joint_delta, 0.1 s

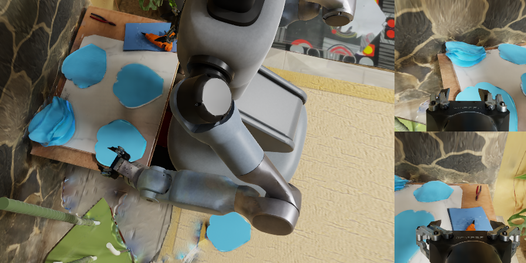R joints -111 80 30 123 7 -14 -2, 300 -199 467, 81 13 -57, 14 -99 -3, 103. L joints 110 -68 -49 -117 -21 18 18, 305 324 464, 76 -18 -62, -20 -98 3, 64. Camera -81 477 1690, 9 -26 -96, -95 -31 0

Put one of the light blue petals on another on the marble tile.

L457469535465468624457477
